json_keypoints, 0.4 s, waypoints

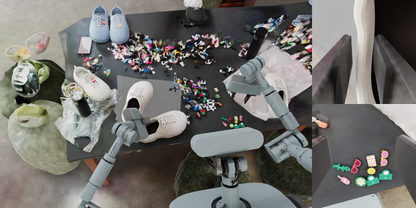R 616 -337 109, 3 -1 -100, -32 -95 0, 60. L 589 144 54, 42 -43 -80, -91 -24 -35, 20. Camera 4 190 1244, 50 -8 -86, -16 -99 0
{"right": {"points": [613.0, -335.7, 229.2, 629.4, -299.2, 109.1, 603.5, -375.1, 109.3]}, "left": {"points": [538.2, 195.7, 149.4, 571.0, 139.0, 46.9, 606.9, 148.4, 60.8]}}

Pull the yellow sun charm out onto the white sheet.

{"right": {"points": [613.1, -335.7, 229.4, 629.6, -299.3, 109.3, 603.7, -375.0, 109.5]}, "left": {"points": [533.9, 200.0, 157.4, 562.4, 142.2, 53.3, 606.7, 153.9, 70.4]}}
